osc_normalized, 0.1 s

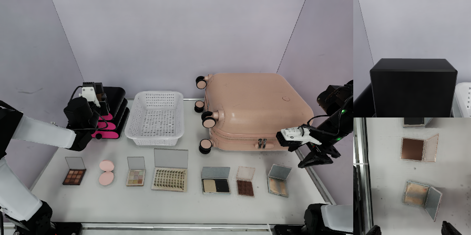R 173 -370 219, 0 33 -94, 100 0 0, 56. L 451 337 246, 99 14 1, 14 -99 -5, 52. Camera -166 0 682, 75 1 -67, 1 -100 0

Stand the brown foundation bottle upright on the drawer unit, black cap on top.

[0.000, 0.000, 0.000, 0.000, 0.000, 0.000, -0.22, -0.002, 0.000, -0.022, 0.000, 0.000, 0.000, 0.18]
